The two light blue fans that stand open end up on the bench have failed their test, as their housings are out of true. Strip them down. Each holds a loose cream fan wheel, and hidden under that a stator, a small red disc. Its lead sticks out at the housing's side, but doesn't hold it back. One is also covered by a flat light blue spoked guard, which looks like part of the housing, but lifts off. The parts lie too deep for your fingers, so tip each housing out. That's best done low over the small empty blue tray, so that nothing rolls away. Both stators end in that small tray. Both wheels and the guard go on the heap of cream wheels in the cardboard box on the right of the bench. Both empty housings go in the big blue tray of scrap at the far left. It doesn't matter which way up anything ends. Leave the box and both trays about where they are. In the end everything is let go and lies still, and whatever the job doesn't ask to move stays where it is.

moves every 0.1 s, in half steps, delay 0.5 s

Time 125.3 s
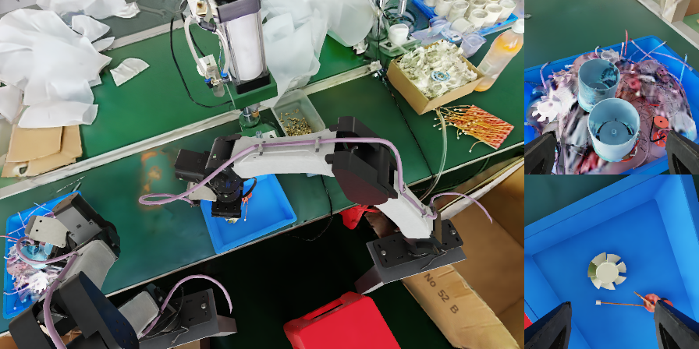C563 R460682322481598501507501600053 L355671297410544504503498600071

R499508498
R497524497
R497538495
R498552493
R493556494499500502500
R488548497
R485540500
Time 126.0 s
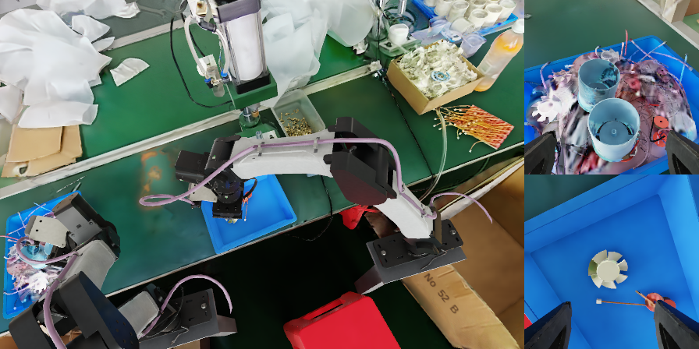C563 R460682322482598500507501600053 L355671297410544504503498600071

R485532502
R487530500
R491526502
R494524500
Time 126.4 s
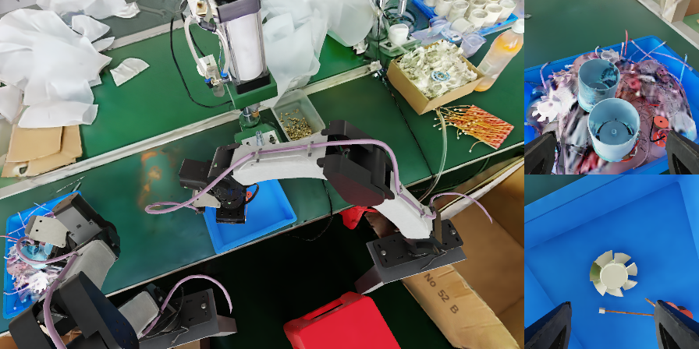C563 R461689320484599500506501600053 L355671297410544504503498600071

R496520501
R496516499
R498512499
R498510499
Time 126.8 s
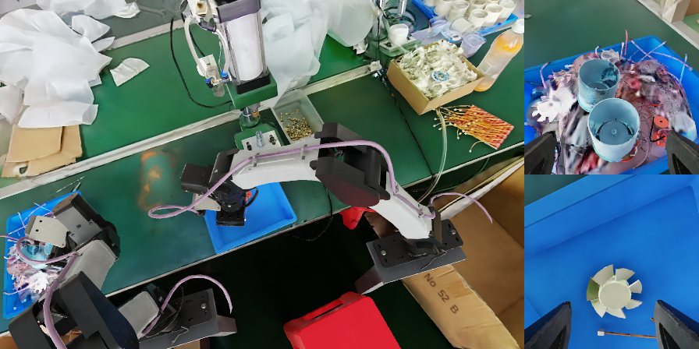C563 R459694320482598500506501600053 L355671297410544504503498600071

R500510500
R500510500
R500508500
R500506500
